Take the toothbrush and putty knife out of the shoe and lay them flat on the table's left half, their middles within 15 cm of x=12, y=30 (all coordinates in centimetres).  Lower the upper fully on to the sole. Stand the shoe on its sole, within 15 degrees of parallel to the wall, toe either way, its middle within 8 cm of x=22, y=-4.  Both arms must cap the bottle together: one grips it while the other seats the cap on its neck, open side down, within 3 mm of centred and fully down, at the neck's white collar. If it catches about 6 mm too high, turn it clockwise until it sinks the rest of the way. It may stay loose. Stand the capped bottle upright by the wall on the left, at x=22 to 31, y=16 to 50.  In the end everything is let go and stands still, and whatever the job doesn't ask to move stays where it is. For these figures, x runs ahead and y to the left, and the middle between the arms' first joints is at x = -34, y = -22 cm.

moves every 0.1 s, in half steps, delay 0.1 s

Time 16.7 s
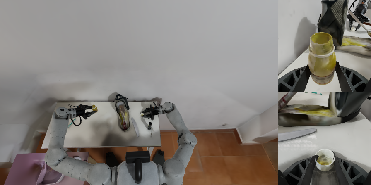C555 R506801397411546497496500600030e586758323 L411773395576548544551498414042e381731291

R502504499500500498470
R502504499500500498470
R502504500
R502504500
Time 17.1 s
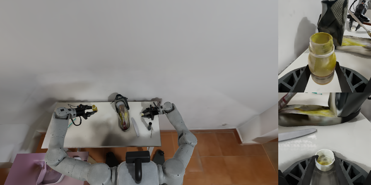C555 R506801396411546497496499600030e587757323 L411773395576548544551498414042e381730291

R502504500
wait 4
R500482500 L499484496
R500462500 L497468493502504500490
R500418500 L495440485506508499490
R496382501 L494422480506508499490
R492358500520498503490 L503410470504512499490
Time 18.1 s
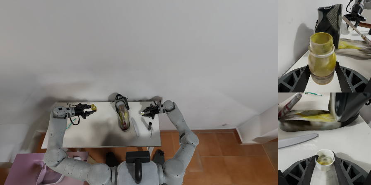C555 R507790396412548497497501600030e590754322 L411763392578547541547499412042e381729290

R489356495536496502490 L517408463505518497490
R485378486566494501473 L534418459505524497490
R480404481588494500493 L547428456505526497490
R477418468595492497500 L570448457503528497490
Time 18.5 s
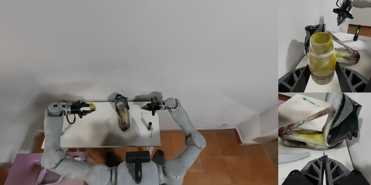C555 R505767396413546517495458591000e598748318 L417747384585544529532501405042e381726289

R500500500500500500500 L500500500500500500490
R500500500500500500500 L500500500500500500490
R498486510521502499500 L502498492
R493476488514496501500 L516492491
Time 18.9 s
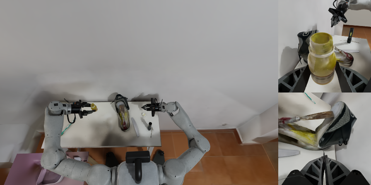C555 R505764395414544524494444582000e602748314 L420745382586544525527502404042e381725289

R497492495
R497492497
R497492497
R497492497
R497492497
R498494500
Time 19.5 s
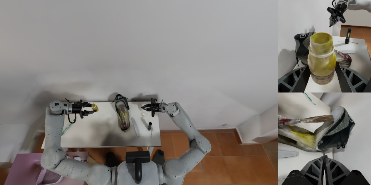C555 R504764395413544524494443582000e603748313 L421745382586544525527501404042e381725289

hold
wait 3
R502506500491504504514
R504512499484508509513
R512530501463514516523
